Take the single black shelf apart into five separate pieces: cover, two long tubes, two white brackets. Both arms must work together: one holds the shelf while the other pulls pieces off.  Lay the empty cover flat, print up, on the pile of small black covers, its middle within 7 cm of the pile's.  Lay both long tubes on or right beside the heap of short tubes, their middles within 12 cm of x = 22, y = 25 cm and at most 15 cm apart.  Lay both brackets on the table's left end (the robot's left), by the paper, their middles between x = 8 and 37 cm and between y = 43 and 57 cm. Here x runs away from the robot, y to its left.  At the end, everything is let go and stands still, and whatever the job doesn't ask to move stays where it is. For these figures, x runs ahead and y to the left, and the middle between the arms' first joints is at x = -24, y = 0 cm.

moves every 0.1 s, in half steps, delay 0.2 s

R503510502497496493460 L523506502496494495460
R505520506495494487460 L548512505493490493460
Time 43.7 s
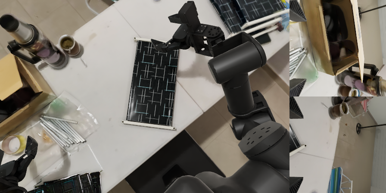C580 R511659348434556550559499581108e588653254 L382666245469559574592498540108e453653146

R506524509494492484460 L568510514494490491460
R504522508493492485469 L571514514499490492469
R504514505497496490485 L545504513496492492484
R504514505497494490492 L548510505491490489492e443474462
R505522506493492485500 L559512503485484487500e431474466
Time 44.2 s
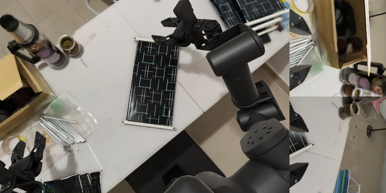C580 R512663350437565544555497584062e592649262 L394669246467564569588494547062e459657152

R507526510493492483500 L577512496483478483500e445480481
R506524509494492484500 L599506492482476480500e477494505
R507524507493492483500 L613504490482474477500e494500508
R507524507493492483500 L623506487480472476500e502500501
R506522509494492484500 L631510488480470473500
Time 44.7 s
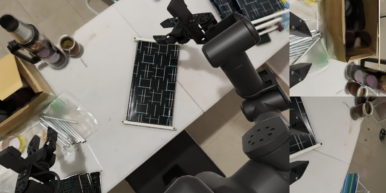C580 R513669351444574536549495587057e594643271 L403674250466569564584493553057e457656151

R506526509493492483500 L635522483476470471500
R507526510493492483500 L636524492479472470500e486490468
R507524510494492484500 L633532492478478472500e417458431
R509524509494492484500 L616540492479486478500e356426434
R506524509493490483500 L596532497484488484500e320394477
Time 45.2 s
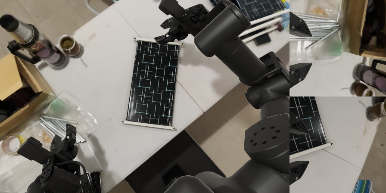C580 R515676353453584527542494591057e595635281 L423676251465579550570486570057e456654152

R507522510493490483500 L587528498487488488500e306370534
R506522512496492482500 L581528496485486490500e319356592
R507522510496492482500 L579530493484484488500e347352642
R506522509494492484500 L575534487481480489500e379352677
R508522513494492484500 L572538482480476490500e413358698
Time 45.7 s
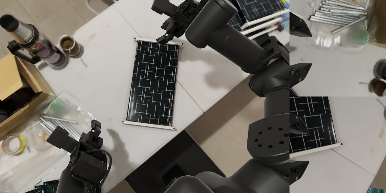C580 R517681355463591520534494594057e594628289 L443680253473587541562483577057e425637150

R508522513494492484500 L566538480479474492500e452376704
R508522513493492483500 L562538483479476495500e487400694
R508522513494492484500 L555532488480480498500e518432665
R508522513496492482500 L558522502485486497500
R509522511496492482500e470472525 L566516510491486491500
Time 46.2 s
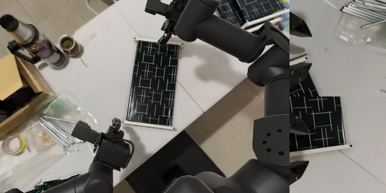C580 R518688356476596511526496596057e589621296 L464686253481594527547485587057e412617185

R505522511494490484500 L571518507491486489500e549510569
R506520512494490484500 L574518506491486489500e550514560
R506520512494492484500 L572516509491486489500
R506520509494492484500 L573518508490486486500
R506518509495494487500 L573518508492484487500
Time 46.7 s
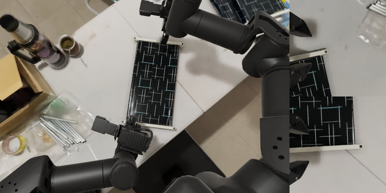C580 R521695358491600503518498598057e580615301 L482692254485598513532492594057e425617209

R503514507497496490500 L570518506491486489500e553512540
R501506506499498494500 L547510504493492493500e534496532
L533504509496494495500
L533506509497492493500
L537508504497492493500
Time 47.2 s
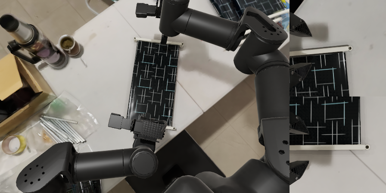C580 R522698360500600500514500599057e574614303 L497696255494600505522497598057e436621217

L529508501496494495500e522494521
L522504501497496498500e515484520
L514498508498498499500
L513504502500498497500
L515504503500496497500
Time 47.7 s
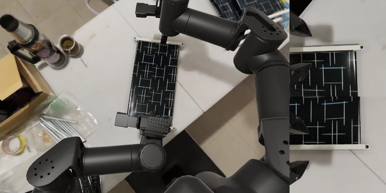C580 R522698360500600500514500599057e574614303 L504697256497600502516499599057e441622220

L516504502498496496500e513498509
L518502503e513508502
L511500505498498499500
L508504499
L504502498
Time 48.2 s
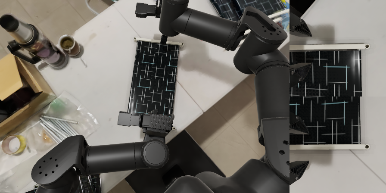C580 R522698360500600500514500599057e574614303 L507698257499600501514499599057e443623221

L503498500
hold
R490510497500500500472 L493510500500498500472
R481520496500498500472 L484524498500498500472
R477528494500498500479 L476534495500498500479
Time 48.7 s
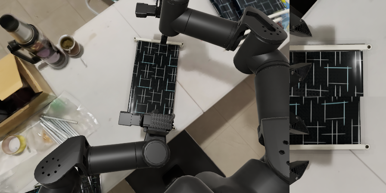C580 R522698360500600500514500599053e573614303 L508698256500600500514500599053e444624220

R483530496500500500492 L479532495500500500492
R486526495 L483526496e487498493
R492520497 L490522497e494496498
R497518498 L493518500
R500518497 L496518499
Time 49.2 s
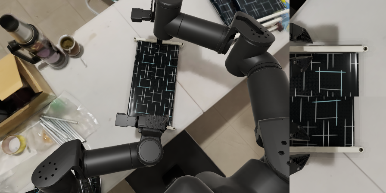C580 R517704359500600500513500599029e569617302 L504705256501600500513500599029e441627217

R500510497 L498512496
R500510497 L497512498
R500514500 L498514499
R500516497 L498516496
R501514496 L498516496
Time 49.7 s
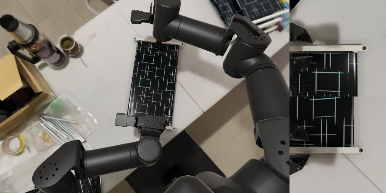C580 R517707359500600500513500599029e567618302 L503708256500600500513500599029e441627216

R501510496 L499512494
R502510494 L497512493
R501510491 L496512492
R501510491 L497510490
R501510491 L497510490
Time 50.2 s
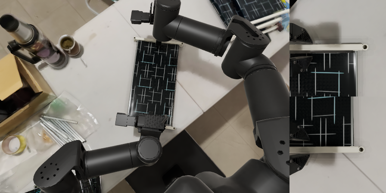C580 R516708360499600501513499599029e567619301 L503709257500600501513498599029e441628216

R503510490 L497510490
R503510490 L497510490
R503510490 L497510490
R503510490 L497510490
R503510490 L497510490
R503510490 L497510490
R503510490 L497510490
R503510490 L497510490
R503506490497500498472 L497506490497498500472
R503502490497500498472 L497502490497498500472
R503504495500500497480 L495502489497500500478
R504508488497500500488 L495502497499500502488
R504504488497500500488 L494500491499500502488
R503502490497500500488 L495498487499500502488
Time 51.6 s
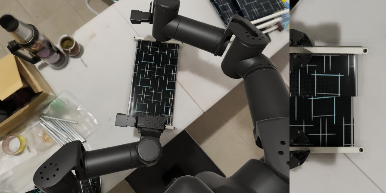C580 R516707360500600502513498599013e566618301 L504709256501600501513499599013e441628215

R501502491 L496498482
R502502497 L496500482
R503502500 L496502482
R504500501 L495502479
R506500502 L495502477
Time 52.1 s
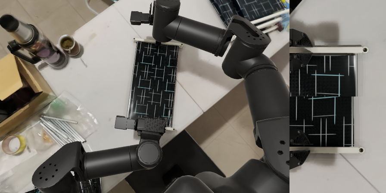C580 R516708359499600500513500599013e567619301 L503708254500600501513499599013e441628215

R504500501 L498502482
L499502487
L499500494
hold
hold
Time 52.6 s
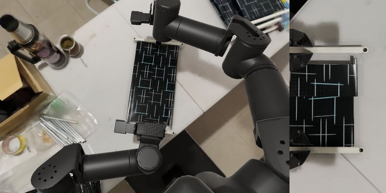C580 R516708359499600500513500599013e567619301 L502708250500600500513500599013e440628214

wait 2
Re498472513
Re497446525
Re490434527
Re483432524
R503500502e483448517
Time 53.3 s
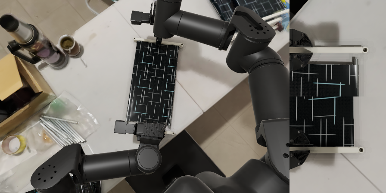C580 R516708359499600500514500599013e567612304 L502708250500600500513500599013e439628214

R503500502
R503500502
hold
hold
hold
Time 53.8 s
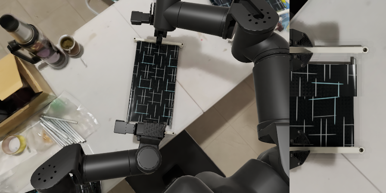C580 R517708359499600500513500599013e565603307 L502708250500600500513500599013e439628214

R500494500 L491480489500510500490
R500488500498500499490 L482460480500520500490
R498484499496500499490 L466452476500530500490
R498482503 L453454474500534500490
R498486503 L461472482500522500490
R497488500 L456486486502522501490
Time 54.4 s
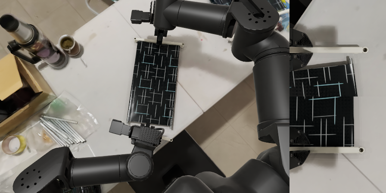C580 R517706358500600498513502599013e565602308 L498701246500600500529500596013e431621212

R497486500 L442492481500530500490e440444464
R497488500499500502490 L443494484499522502490e449446468
R497486500 L441494490500522503490
R499486502 L437500482500528500490
R496486502499500502490 L436500484500522500490
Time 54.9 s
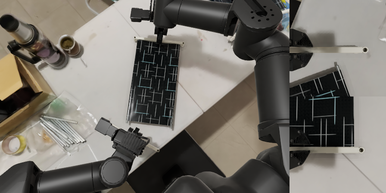C580 R517704358500600498513502599013e566601308 L487698242500600500547500588013e419610205

R497486490 L436500484499522502490
R497484480499504502490 L433500484499528502490
R495484477 L434502490500522503490
R493488468499504502490 L432500488502522501490e477470447
R494492454500506500490 L431502483500528500490e479472443
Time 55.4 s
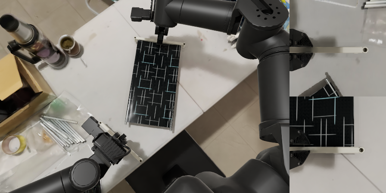C580 R517701356500600497515503599013e568600308 L471697237500600500568500573013e408598192

R493494455 L436502486499522502490
R488496447499506502490 L435500488499522502490
R489498436499510502490 L430500484500526500490
R485498435498508503490 L432502488500522503490
R484498437498508503490e511512495 L439502489500520503490
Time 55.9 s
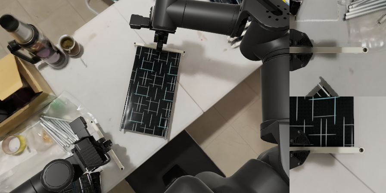C580 R517700347501600498520502598013e571601308 L457698234501600500582499557013e404592181

R483498431499510502490e508514496 L443500487500522500490
R483496431500510500490 L437500485499522502490e495492472
R483498451 L457500491499514502490e497498480
R480500449498506503490 L460502494500514500490
R479498440500508503490e506504499 L454502489500520500490
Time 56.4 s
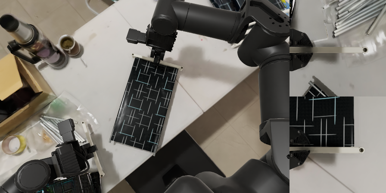C580 R514700329500600497528503596013e573607306 L441698230500600500593500537013e402586174

R475500425498510503490e506492502 L438500487500520500490
R490500456501506498490 L455500490500514500490
R487500456500506500490 L455500490499514502490
R475498443500508500490 L453500486500520500490
R473500427500508500490e499496502 L440500487499522502490
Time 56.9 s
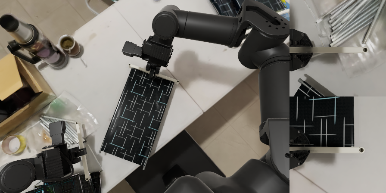C580 R509700315499600497534503594013e574609305 L431698228500600500597500523013e402584171

R481502447e498492503 L457500489499514502490
R482498453500504500490 L457498491500514500490e499504487
R474496447500510500490 L452500488500520500490
R468498428499508502490 L443500487500522500490
R478500445 L464500489500516500490
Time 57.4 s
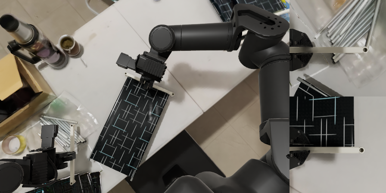C580 R503700301499600498542502591013e573609305 L418698224500600500600500504013e402583168

R478500445499504502490 L459498493499514502490
R469498441499510502490 L454500489500520500490
R464500423497508500490 L442498485500522500490
R477500447 L462500485498514499490
R475498445499504502490 L462500488499514502490
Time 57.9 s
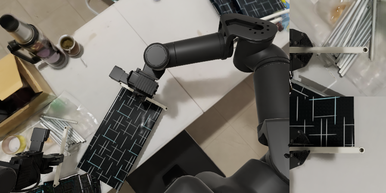C580 R497700287499600498549503587013e570613304 L406698222500600500599500485013e402582165

R467498442499508502490e470502501 L450502487499520502490
R461498423497508500490e460502498 L446500483500522500490e501502474
R473496451 L463500486500514500490e501504478
R472496450499504502490 L465502487500514500490
R466498444499508502490 L455502487498520499490
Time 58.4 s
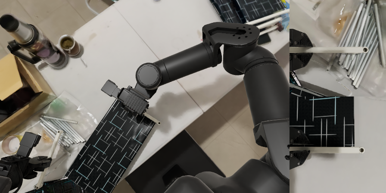C580 R490700273499600497555503584013e563616303 L394698219500600500595500469013e402581161

R462498426499508502490e450504494 L442502481500522500490
R473498444e458488500 L459502485500514500490
R472494453502502501490 L458502483497514500490
R464496447502506501490 L449500486499520502490
R460498429499506502490 L441500483499522502490e502508484
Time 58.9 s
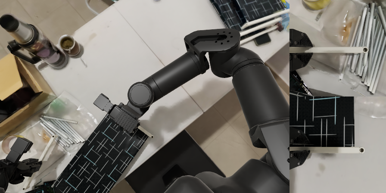C580 R483700260498600497559503580013e554617301 L385699216500600500589500455013e402580157

R473498449e451488492 L459502485500514500490e500510486
R470498452497506500490e447478494 L463512486500510500490
R462496453502508501490 L460520484498516499490
R456496437500506503490 L455526477497516500490
R473498456e453490484 L470518484497510500490
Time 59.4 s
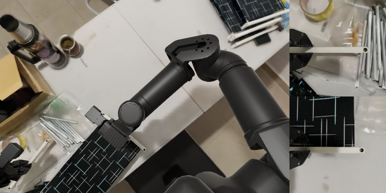C580 R476700248499600497565503576013e543618298 L374699214500600501581501441013e402581155

R473500456500504500490e448482483 L483522486
R464498454503506500490 L487532491
R466498448 L488532489
R473510456500504500490 L496522495
R470522459502506497490e448496463 L500516500
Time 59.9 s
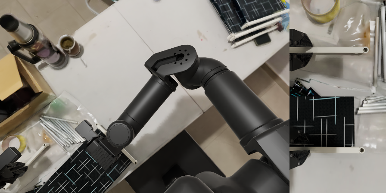C580 R466700234498600498569503573013e528618291 L366705210500600500575500434013e402584157

R477528467503502495490e448492463 L502508501500500500522
R482528484508500496490 L500504500500500500522
R491520496505500496490 L499502502500500500519
R496510495 L500502500500500500508
R498504499 L505480493500500500508
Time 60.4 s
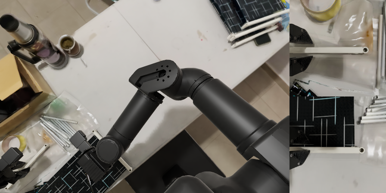C580 R461706227501600501571499571013e519618283 L366708210500600499576500434027e402585158

R501504498 L510460485500502500507
Re491490499 L522468466502502501505e512494432
Re490488497 L536486450e516506418
L540498450
L539498452501502498500
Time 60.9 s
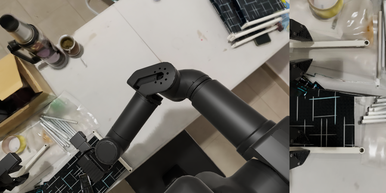C580 R461708227502600501570498571013e518618282 L369703205499600500574500433040e404584149

L541498446
L546502439
L530500465
L530500465501502498500
L534498453
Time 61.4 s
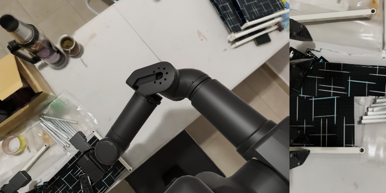C580 R461708227502600502570498571013e517617282 L378702191500600500574500433040e411588130

L549504439
L530502465
L529502467501500498500e534508463
L535500451e545504454
L548504433498502499500
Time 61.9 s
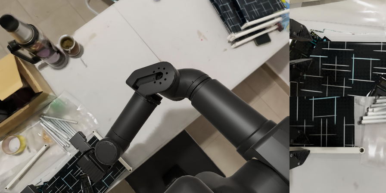C580 R461708227502600502570498571013e517617282 L386702180500600500573501431040e422596115

L531502456
L528508461
Re492492497 L529510457500502500500
Re492492497 L535514451
L521508471
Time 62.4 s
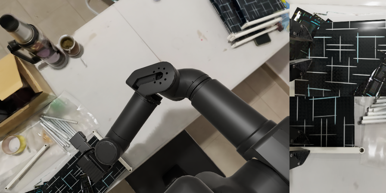C580 R461708227502600501570498571013e517617282 L394703169499600500571501430040e432597106

L510518485e497490500
L505524493e484490508
L505526489
L505524489
L503516492
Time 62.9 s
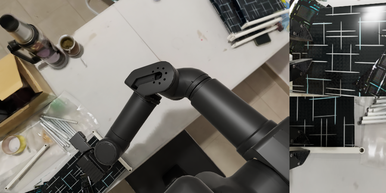C580 R461707227502600501570498571013e516616282 L397707164499600501571501430040e436596103

L502512497
L501514498
L501514498
L500514497
L500516497
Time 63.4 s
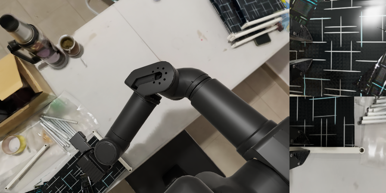C580 R461708227502600501570498571013e516616282 L398711163499600500571501430040e435596104

L500512497
L501508496
L500500500
L500500500
L500490500
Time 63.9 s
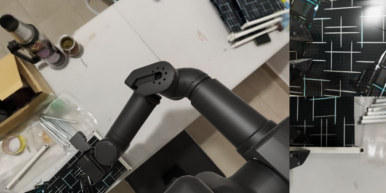C580 R461708227502600502570497571013e516616282 L398712164499600500571501430040e434596104

L500492500
hold
hold
hold
L501502496
